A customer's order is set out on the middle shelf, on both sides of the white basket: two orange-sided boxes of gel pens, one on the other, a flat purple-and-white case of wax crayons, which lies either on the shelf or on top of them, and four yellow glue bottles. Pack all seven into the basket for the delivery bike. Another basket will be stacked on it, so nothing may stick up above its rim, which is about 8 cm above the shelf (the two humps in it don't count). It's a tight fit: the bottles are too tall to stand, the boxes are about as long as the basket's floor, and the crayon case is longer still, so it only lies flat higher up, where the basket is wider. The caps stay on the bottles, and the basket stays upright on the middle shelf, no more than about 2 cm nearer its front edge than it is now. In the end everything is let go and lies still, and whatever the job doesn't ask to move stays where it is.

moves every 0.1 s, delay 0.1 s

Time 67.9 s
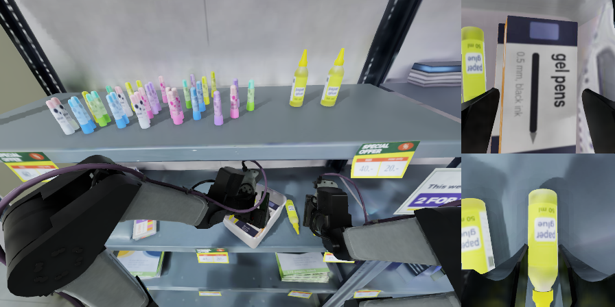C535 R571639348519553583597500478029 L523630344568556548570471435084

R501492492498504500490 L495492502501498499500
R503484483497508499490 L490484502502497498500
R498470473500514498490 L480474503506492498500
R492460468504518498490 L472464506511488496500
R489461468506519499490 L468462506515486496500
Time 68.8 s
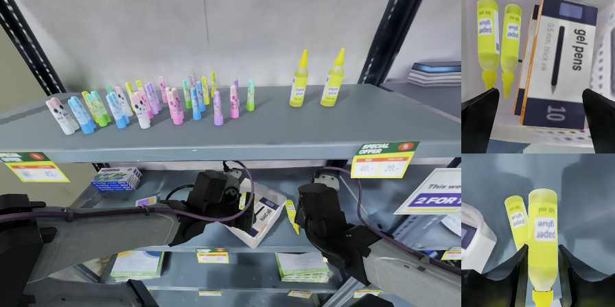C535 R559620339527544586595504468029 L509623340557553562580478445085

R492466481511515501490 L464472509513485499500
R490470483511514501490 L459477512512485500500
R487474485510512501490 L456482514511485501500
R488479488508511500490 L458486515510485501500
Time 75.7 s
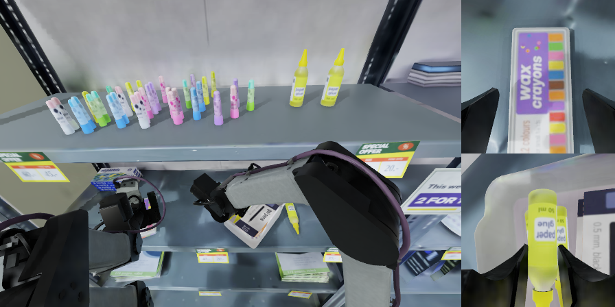C535 R512625358545545577574530439029 L420631350469538587594502533085

R496512505498499505490
R497512505498500505490
R497510505498500505490
R497508504498499504490
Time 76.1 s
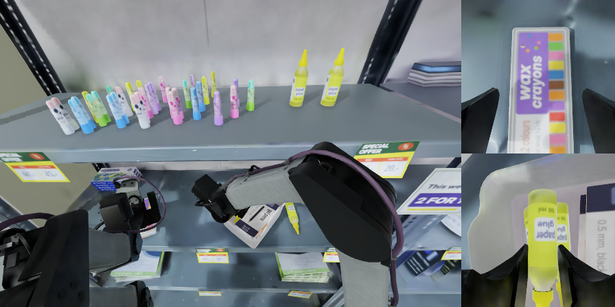C535 R512628358544547576573530439029 L420631350469538587594502533085

R496505503499499504490
R496503503499499503490
R497503502499499503490
R497503502
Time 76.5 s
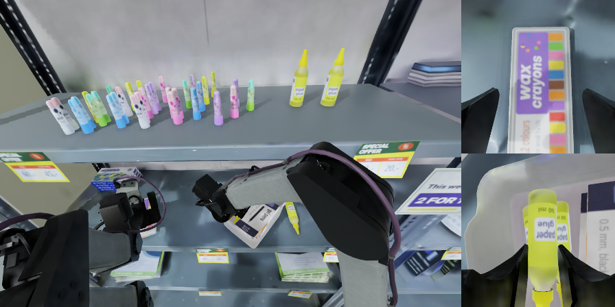C535 R512629359544548576573531438029 L420631350469538587594501533085

R497503502
R498502502
R499502501
hold
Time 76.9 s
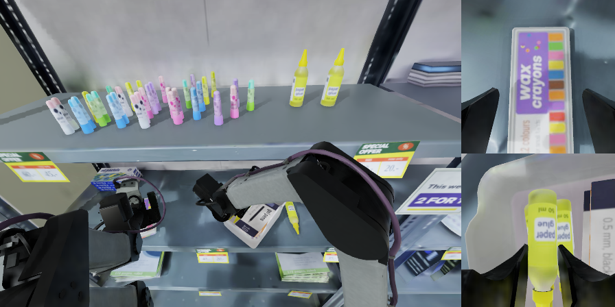C535 R511630359543550576572532438029 L420631350469538587594501533085

hold
hold
hold
hold
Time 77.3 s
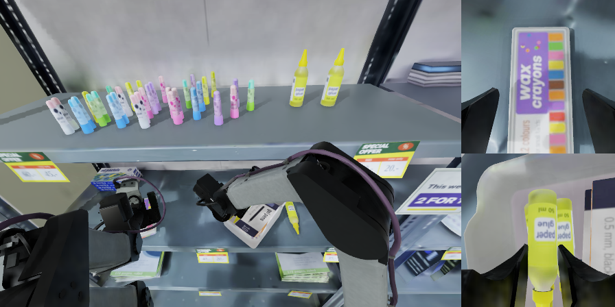C535 R511630359542550576572532439029 L420631350469538587594501533085

R501499500501500500514
R501499500501500500509
R500499500501500500506
hold
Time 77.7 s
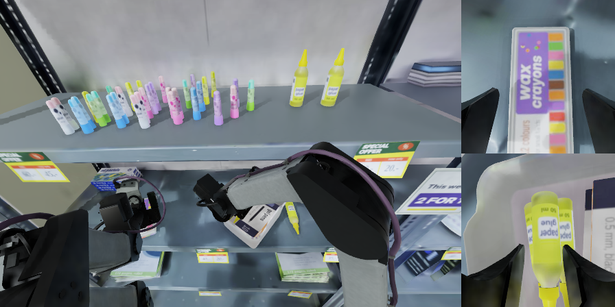C535 R511630359542550576572532439039 L420631350469538587594501533085

R500498500
hold
hold
R503488496502502498500
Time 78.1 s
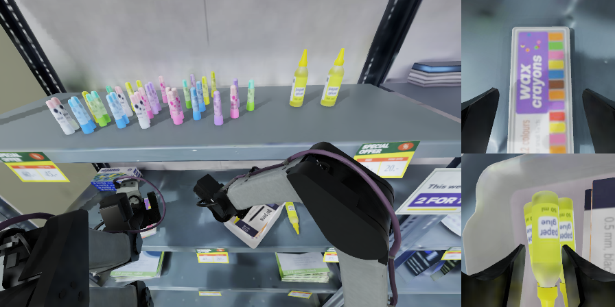C535 R511630359542550576572532439038 L420631350469538587594501533085

R505477492503503496500
R505469490505502494500
R505462490507502492500
R508455488508498490500
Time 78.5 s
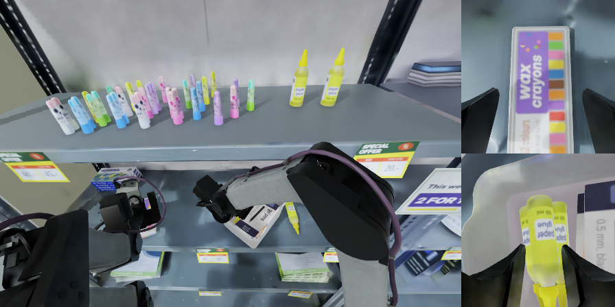C535 R513629358545547576573530438038 L420631350469538587594501533085

R512451487509496489500
R522447485510494488500
R531449483510492486500
R534455484508491486500
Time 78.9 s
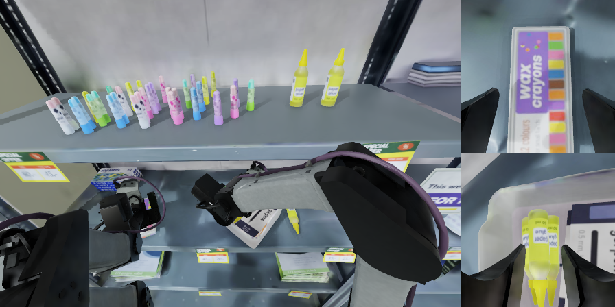C535 R517618353546538581578527443038 L420631350469538587594501533085

R531458487507490487500
R529466490504489488500
R529474489501488488500
R533485490498486489500
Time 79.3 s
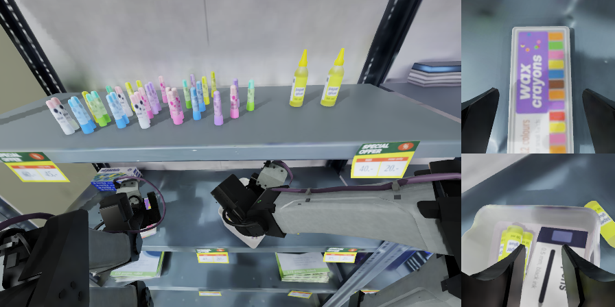C535 R529609347541528587587518454038 L420631350469538587594501533085

R532493490495483491500
R521497494495484494500
R517498496495483497507
R518500496496481499507
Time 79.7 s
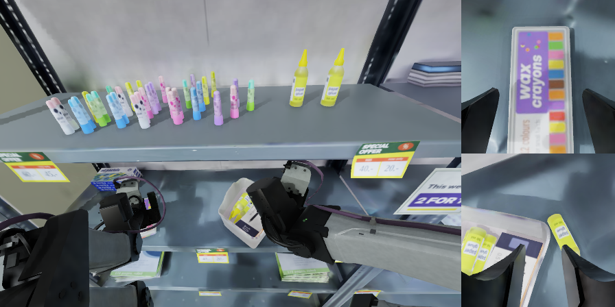C535 R542608343537528589591507460038 L420631350469538587594501533085

R518501495497482500505
R514503497499480502500
R507507501500477504500
R503516506498476504500
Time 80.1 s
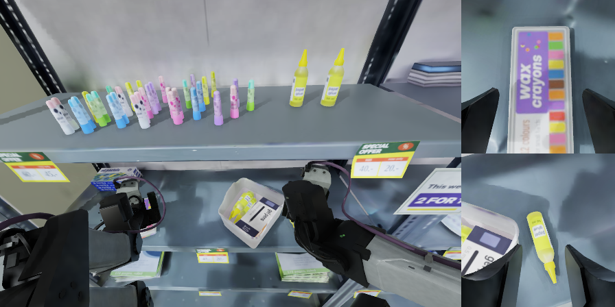C535 R552610340528532590595503469045 L420631350469538587594501533085

R495519511499475505500
R483508513501478505500
R478505515502479506500
R478503517502482506500
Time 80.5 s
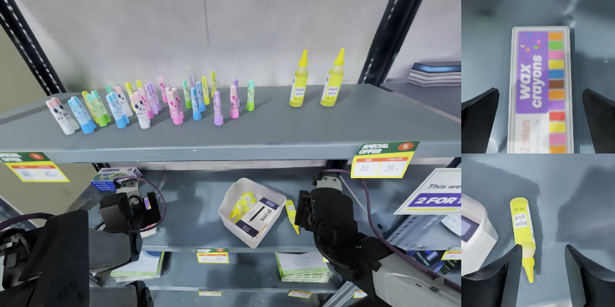C535 R560621340516540590598503481045 L420631350469538587594501533085

R483505516502484506500
R486502514503487505500
R486498512504489505500
R486493512505490505500
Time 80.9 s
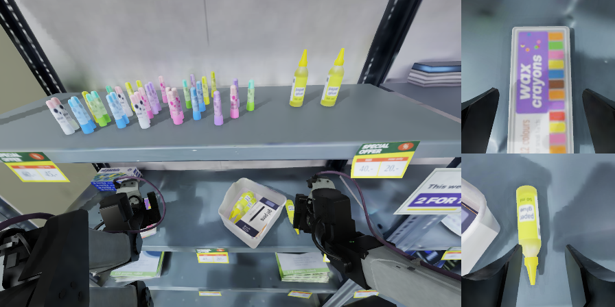C535 R558627342507546588599504490045 L420631350469538587594501533085

R488494511504492504500
R490496510503493504500
R490497509503493503500
R491496510503494504500
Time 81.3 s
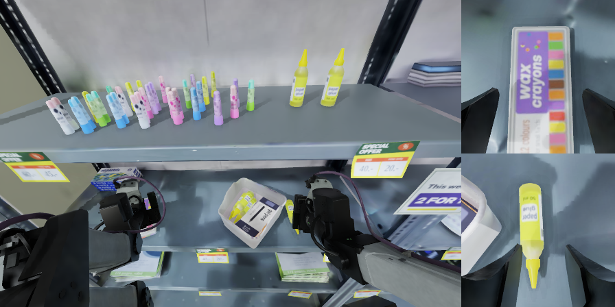C535 R558629343504548588600505493045 L420631350469538587594501533085

R491494510504494503500
R491491509505495503500
R491488509506495503500
R491487509506495503500
